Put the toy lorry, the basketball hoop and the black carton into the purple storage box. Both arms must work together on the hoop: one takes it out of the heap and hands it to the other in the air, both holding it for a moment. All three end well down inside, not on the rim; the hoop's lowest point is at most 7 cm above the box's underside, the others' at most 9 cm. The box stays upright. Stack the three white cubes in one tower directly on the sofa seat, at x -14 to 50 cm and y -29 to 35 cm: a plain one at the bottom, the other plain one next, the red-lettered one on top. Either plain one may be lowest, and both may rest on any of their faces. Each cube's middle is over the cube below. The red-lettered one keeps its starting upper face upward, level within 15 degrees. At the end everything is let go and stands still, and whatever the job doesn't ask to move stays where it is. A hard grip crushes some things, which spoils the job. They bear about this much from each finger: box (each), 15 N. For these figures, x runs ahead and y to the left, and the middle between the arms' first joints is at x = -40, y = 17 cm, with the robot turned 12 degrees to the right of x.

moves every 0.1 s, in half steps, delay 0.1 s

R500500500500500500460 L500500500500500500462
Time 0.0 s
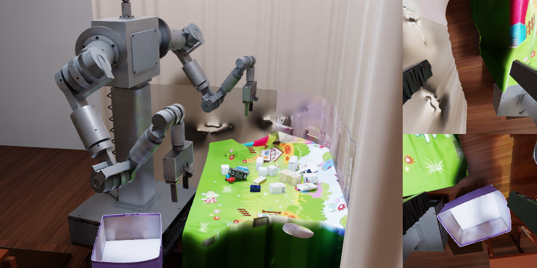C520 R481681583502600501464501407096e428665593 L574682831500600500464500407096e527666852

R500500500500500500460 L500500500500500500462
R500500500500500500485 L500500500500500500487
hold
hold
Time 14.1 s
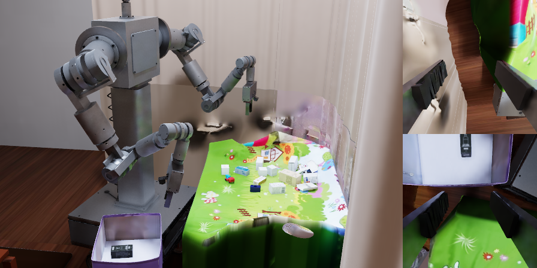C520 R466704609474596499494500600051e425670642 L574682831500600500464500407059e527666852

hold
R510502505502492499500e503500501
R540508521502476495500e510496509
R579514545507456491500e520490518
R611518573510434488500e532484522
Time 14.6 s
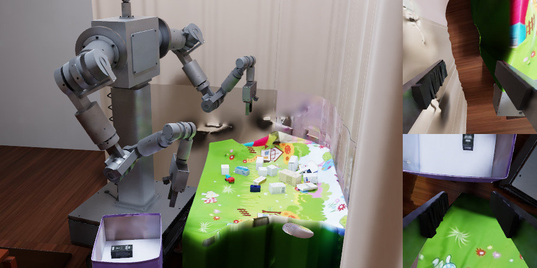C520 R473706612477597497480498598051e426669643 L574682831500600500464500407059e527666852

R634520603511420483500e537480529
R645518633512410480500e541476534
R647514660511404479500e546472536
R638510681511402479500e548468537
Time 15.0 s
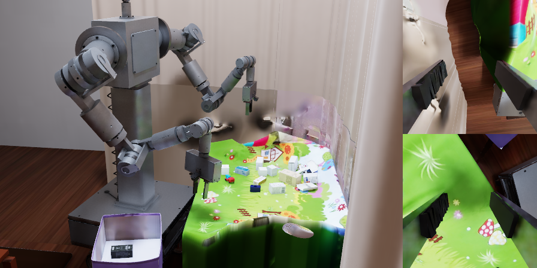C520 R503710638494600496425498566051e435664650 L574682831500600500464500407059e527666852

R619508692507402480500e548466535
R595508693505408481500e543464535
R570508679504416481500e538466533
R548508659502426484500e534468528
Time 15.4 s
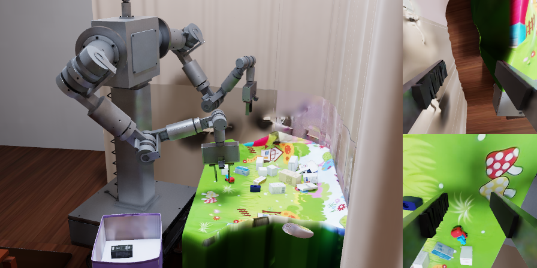C520 R528713680510599503401511498051e444657657 L574682831500600500464500407059e527666852

R531510632499438487500e531470525
R521512601498450488500e525474520
R514510570499464492500e518480514
R506506538499480496500e512488508
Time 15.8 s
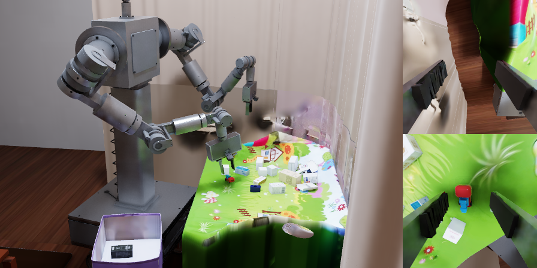C520 R535716707517598510413520455051e450651662 L574682831500600500464500407059e527666852

R502500512499494498500e505494502
hold
hold
hold
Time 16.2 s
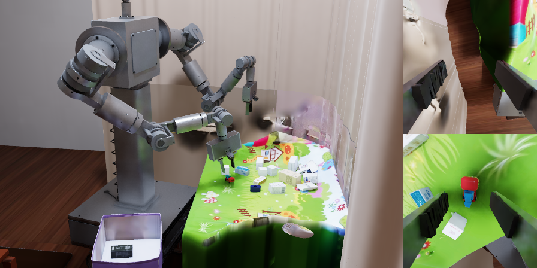C520 R535716710518598511416521450051e451650663 L574682831500600500464500407059e527666852

hold
R505518502500502500500e505496502
R515554505500508500500e512488504
R515576507500512500500e515484507
R508562503501508502500e513486506
R500524500e507492502
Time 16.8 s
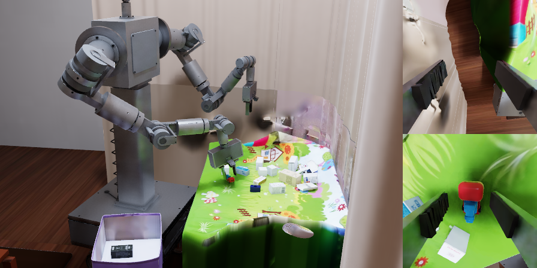C520 R538728711519598510413521455051e453648663 L574682831500600500464500407059e527666852

hold
hold
hold
hold
R501500502500500500473
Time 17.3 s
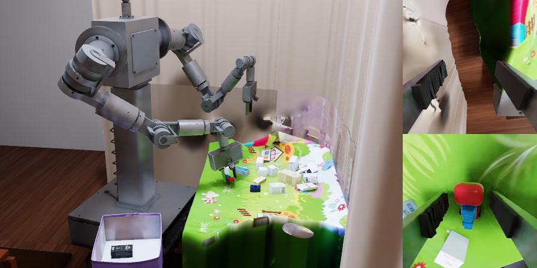C520 R538730711518598510413521456051e454647663 L574682831500600500464500407059e527666852

R501500502500500500473
R500500500500500500492
hold
hold
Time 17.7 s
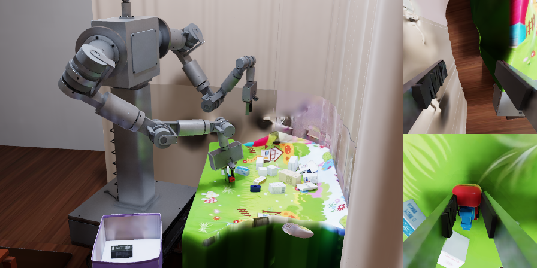C520 R538730711518598510413521456026e454647664 L574682831500600500464500407059e527666852

hold
R497454497
R493410494
R477414473
R458426452
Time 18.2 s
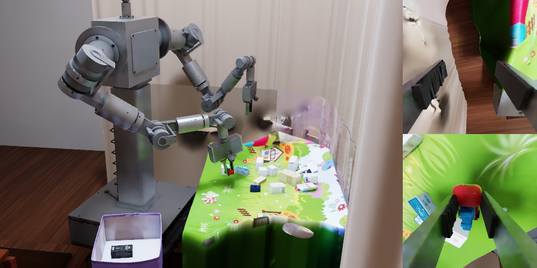C520 R536717709518598510413520456026e452649663 L574682831500600500464500407059e527666852

R451434444
R448438443e475536456
R450436442e482530453
R450436438
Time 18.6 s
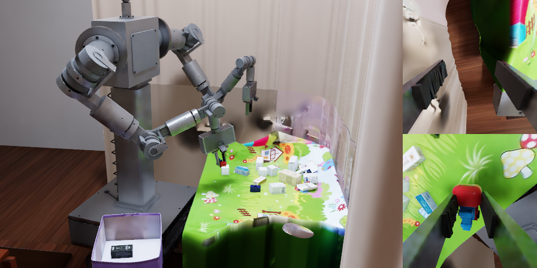C520 R525701697518598510413520456026e445657656 L574682831500600500464500407059e527666852

R473466468
R498496494
hold
hold
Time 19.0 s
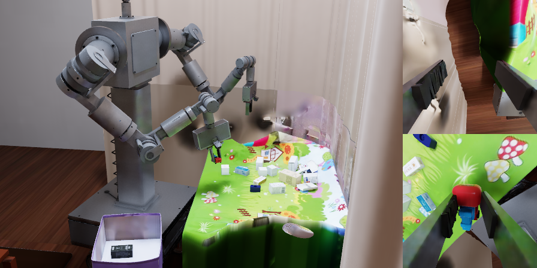C520 R520695691518598510413521456026e444660652 L574682831500600500464500407059e527666852

R502500493e498500501
R501502476498502501500e497504497
R497504454500504504500e493506492
R494506429502504506500e489510487
R492510407500504506500e484512485
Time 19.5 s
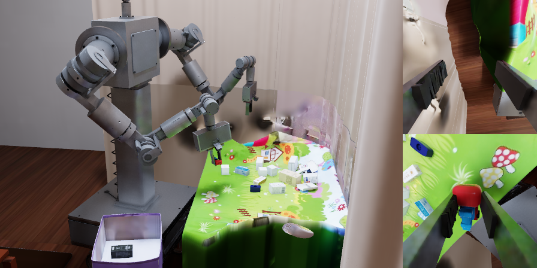C520 R520696684517598509412519457026e442661651 L574682831500600500464500407059e527666852

R482516385501506508500e482514481
R472520370502508512500e479514478
R458524356501512515500e480514476
R441528347503512514500e474516471
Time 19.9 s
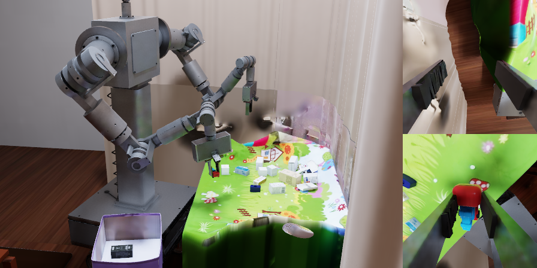C520 R514699657509599509408512462026e438664646 L574682831500600500464500407059e527666852

R423530343504514516500e473518468
R407532345503516518500e472516466
R393532348505516518500e472516466
R380530360506516517500e469516465
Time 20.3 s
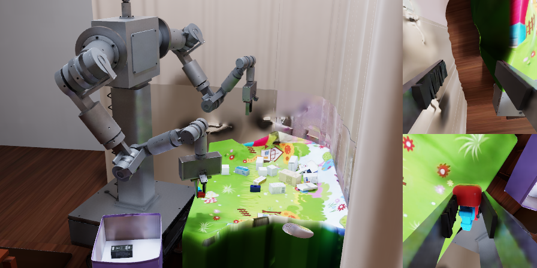C520 R496706623498599511404501471027e432667640 L574682831500600500464500407059e527666852

R373524375506516517500e469514465
R371518391506516517500e472512466
R375514409508516514500e473510468
R383510425507514512500e473510470
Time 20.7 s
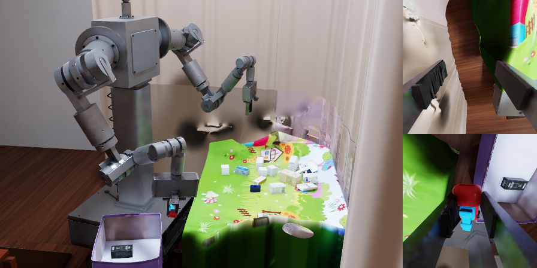C520 R468711596487598518402490482027e426670632 L574682831500600500464500407059e527666852

R396504441506512510500e477508474
R418500459505512507500e481506479
R441500473504508505500e485504484
R464500484503504503500e492502490
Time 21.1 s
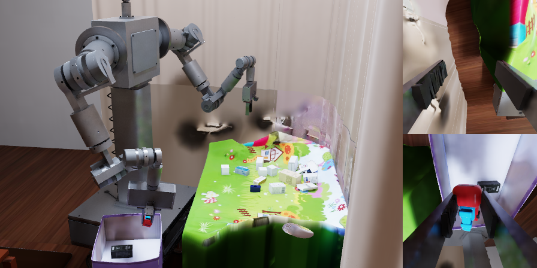C520 R447711585482595523402484490027e421672627 L574682831500600500464500407059e527666852

R489500494e497500497
hold
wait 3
R497508497498500501500e493502503
R492530490494498500500e476506509
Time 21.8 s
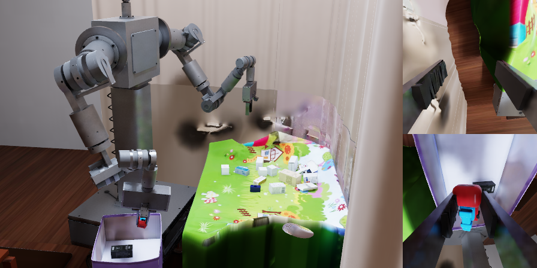C520 R444712583481595524402483492027e419672626 L574682831500600500464500407059e527666852

R487558482489494498500e455512517
R480578480487492494500e436514522
R474592482486494492500e420514526
R471598485486496490500e413510529
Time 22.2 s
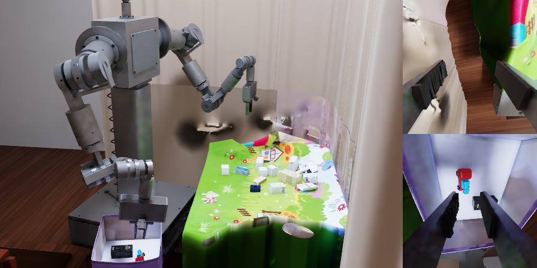C520 R442726579484598514402486489025e409674630 L574682831500600500464500407059e527666852

R469598492487500488500e408506529
R465592498489504487500e410500528
R464580501491504488500e418496525
R465564505492506490500e430494518
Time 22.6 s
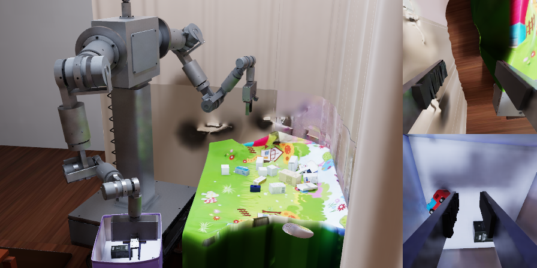C520 R436746576495600503401495490025e391675635 L574682831500600500464500407059e527666852

R471546503495506491500e444494517
R481526505499504496500e469496508
R493508503e488498502
hold
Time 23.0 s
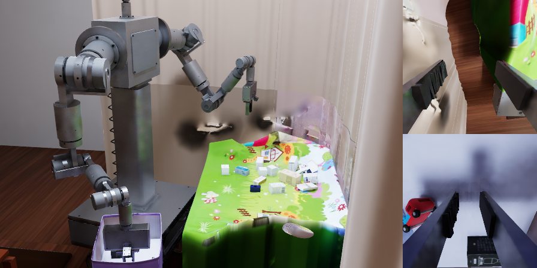C520 R431755576500600500400500494025e380674638 L574682831500600500464500407059e527666852

hold
hold
hold
R500500500500500500519
R500500500500500500519
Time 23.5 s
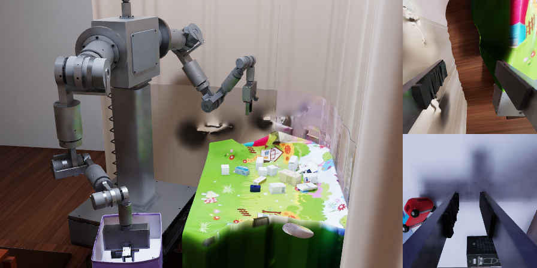C520 R431755576500600500400500494032e380674638 L574682831500600500464500407059e527666852

hold
hold
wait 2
R504458500503500501500
R509416501506500504500
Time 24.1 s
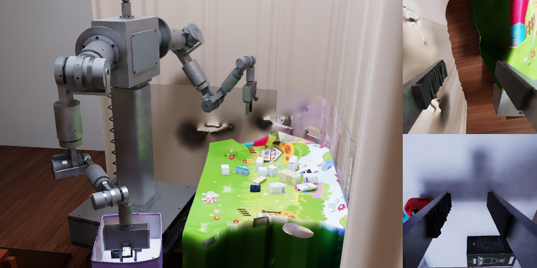C520 R431753577500600501400500494044e381674637 L574682831500600500464500407059e527666852

R531414497506500504500
R551418498506500504500
R560422501507500506500
R566424500506500504500
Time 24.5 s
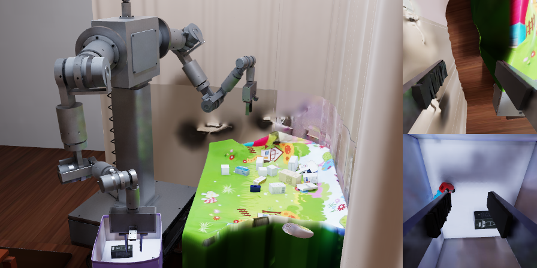C520 R438734578495600507400495494044e390676631 L574682831500600500464500407059e527666852

R569426501
R572430503501500502500
R571432507e571490462
R574434508502500499500e572488464
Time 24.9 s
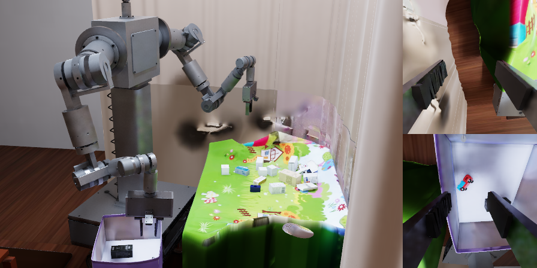C520 R453718579492599510400493494044e407675623 L574682831500600500464500407059e527666852

R576434507
R576434509500500500500
R545462504
R514490497
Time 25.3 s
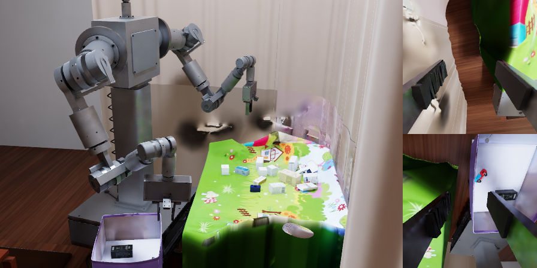C520 R467705582492599511401492494044e422672617 L574682831500600500464500407059e527666852

hold
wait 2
L505500496e502500499
L515504484499506496500e504498499
L528506466496514495500e506496498
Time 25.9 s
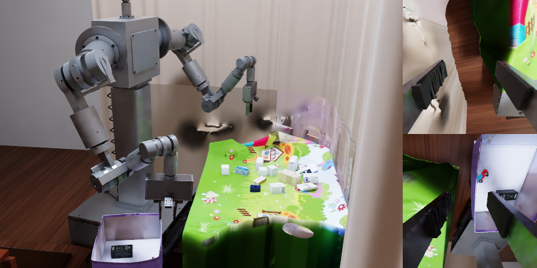C520 R468705581492599511400492494044e423671617 L575682829501600500462500407059e527665852

L536510450495520493500e511492496
L546514435494524490500e513492495
L554516422491528488500e517490494
L558518411491530488500e521486492
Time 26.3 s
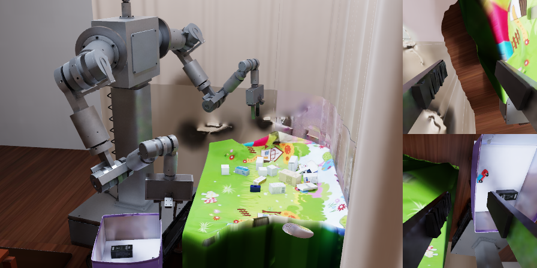C520 R468705581492599511400492494044e423671617 L584684817507600494448499415059e530664851

L560522404491532486500e522484490
L559524396490536485500e522484490
L559526392490536485500e525482488
L559530392491536482500e525480488
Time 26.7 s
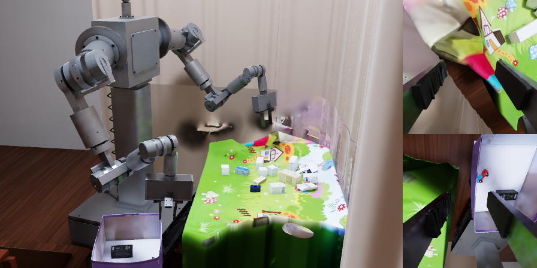C520 R468705581492599511400492494044e423671617 L598690794515597483427499432059e534661849

L556530395491534482500e526480490
L552532401491534482500e525478488
L553532409492532479500e524478489
L552532418493528481500e525478488
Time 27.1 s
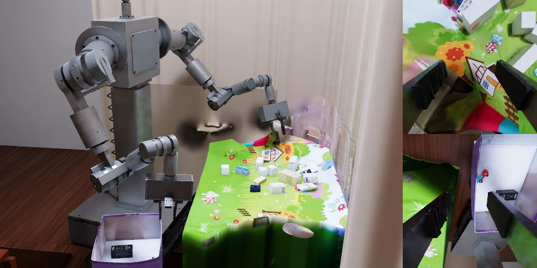C520 R468705581492599511400492494044e423671617 L610696770523592470412507454059e540656846

L553528426492526479500e525478488
L555524436494524479500e522478490
L553522448497522480500e521478488
L552518457497518480500e518480491
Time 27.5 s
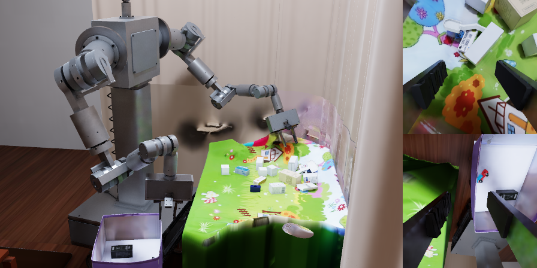C520 R468705581492599511400492494044e423671617 L623702754531586459406520471059e545652844

L547516467497516480500e515484494
L545512477497512482500e513486495
L539508483496510484500e511488496
L532504490498508488500e509490496
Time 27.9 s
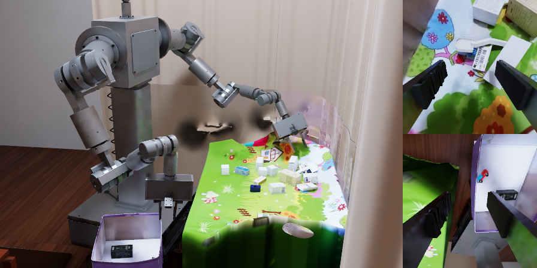C520 R468705581492599511400492494044e423671617 L633705746538579452408533481059e548648842

L524504495501504491500e507492495
L513502495500502494500e504496499
L504500499e502498499
hold
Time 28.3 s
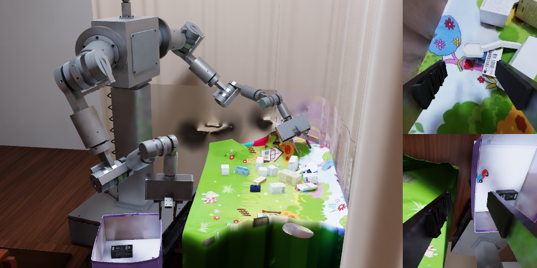C520 R468705581492599511400492494044e423671617 L637706745541576451409539484059e549647842

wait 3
R501506502499508498500e500500511
R503520501499528492500e496502540
R496538500498550488500e491504572
R474556499496568489500e486502597
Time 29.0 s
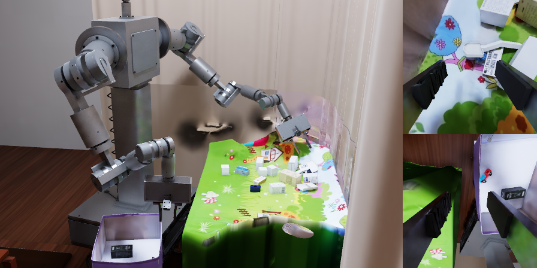C520 R469708581498599510401497510044e422671624 L637706745541576450409539484059e550647842

R445568502495580493500e481496612
R412574504494584502500e476490612
R393572511495576508500e477486601
R396558514495558510500e479484579
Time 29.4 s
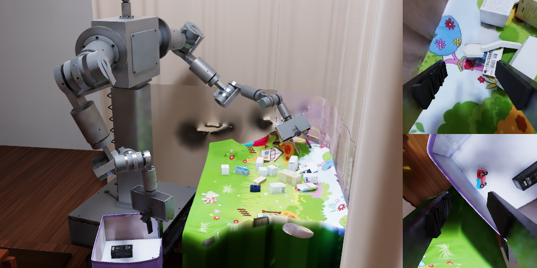C520 R454722579504600502424502565044e418670645 L637706745541576450409539484059e550647842

R428534515498534507500e486490548
R473512508501512504500e496496517
R496502501
hold
